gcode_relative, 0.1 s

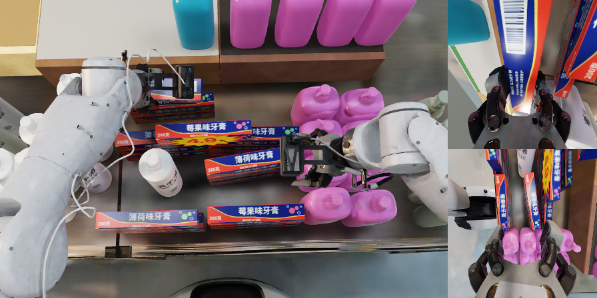R 432 -137 297, 4 59 -81, 100 -3 3, 79. L 634 162 225, 38 -20 -90, -92 2 -39, 48. Camera 242 12 1127, 26 -1 -97, -3 -100 0

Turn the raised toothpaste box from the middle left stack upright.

T1 G91 G1 X-3.8 Y-1.2 Z4.9 A1.7 B-0.3 C-0.8 S79.9
T2 G91 G1 X-7.5 Y-9.3 Z6.9 A-0.8 B-1.1 C-0.9 S31.0
